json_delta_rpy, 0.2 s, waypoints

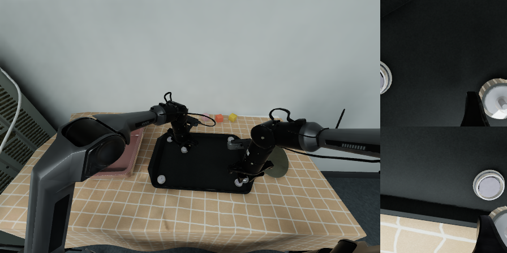R 229 -183 67, -4 0 -100, 11 -99 0, 29. L 401 32 39, 14 -10 -98, -55 -83 0, 44. Camera -2 13 534, 73 -1 -68, -1 -100 0

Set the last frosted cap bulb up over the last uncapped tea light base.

{"right": {"rotation": {"roll": 0.0, "pitch": -0.1, "yaw": 0.0}, "grip": 0.23}, "left": {"position": {"x": -1.9, "y": 1.0, "z": -14.1}, "rotation": {"roll": 0.2, "pitch": 0.8, "yaw": 0.0}}}
